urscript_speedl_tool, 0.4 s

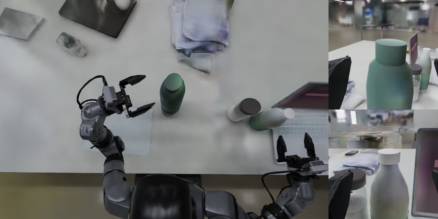R 416 617 37, -10 -13 99, 99 2 11, 79. L -55 509 163, 92 -20 33, 34 -1 -94, 80. Camera 850, -1 98 21, 100 1 0

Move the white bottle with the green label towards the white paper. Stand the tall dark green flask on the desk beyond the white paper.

speedl(in_tool([-0.020, 0.000, 0.109, 0.00, -0.01, -0.01]), a=5) # right
rq_move(38) # right
speedl(in_tool([-0.030, 0.004, 0.102, 0.00, 0.00, 0.00]), a=5) # left
rq_move(0) # left
